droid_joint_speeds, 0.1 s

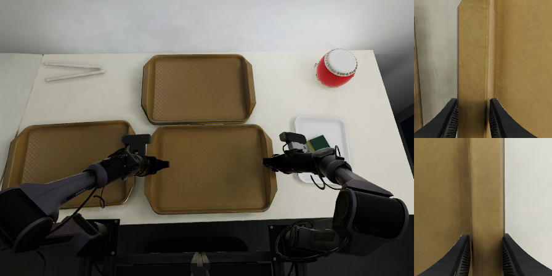R joints -18 91 -28 56 37 -58, 242 -245 73, 22 42 -88, 6 -91 -42, 25. L joints -40 84 -33 13 28 -51, 218 166 76, 26 -8 -96, 7 -99 10, 27. Camera -12 -13 942, 36 -1 -93, 3 -100 2

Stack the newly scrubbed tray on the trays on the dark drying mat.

[0.72, -0.18, -0.05, -0.03, -0.21, 0.75, 1.00, 0.61, -0.39, 0.18, -0.34, 0.15, 0.88, 1.00]
